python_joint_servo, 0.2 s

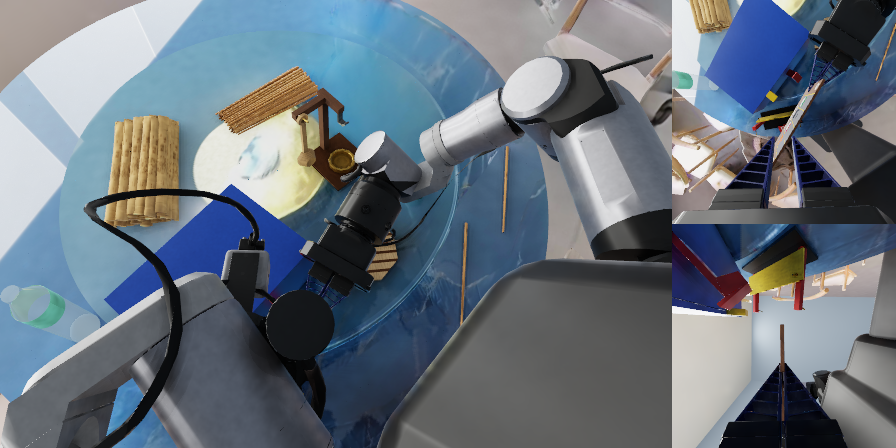R joints -75 -64 105 -83 167 64 -51, 302 -55 188, -18 95 -25, -98 -20 -7, 5. L joints -110 56 -64 -125 100 89 39, 290 40 308, 26 -10 -96, -73 -67 -12, 28. Camera 161 37 825, 31 -34 -89, -74 -67 0
right.servo_j([-1.309, -1.116, 1.828, -1.449, 2.907, 1.123, -0.891])
right.gripper.move(0.005)
left.servo_j([-1.924, 0.976, -1.122, -2.187, 1.741, 1.551, 0.673])
left.gripper.move(0.028)

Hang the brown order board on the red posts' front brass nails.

right.servo_j([-1.349, -1.125, 1.840, -1.474, 2.942, 1.105, -0.887])
right.gripper.move(0.000)
left.servo_j([-1.935, 0.980, -1.135, -2.188, 1.744, 1.543, 0.674])
left.gripper.move(0.029)
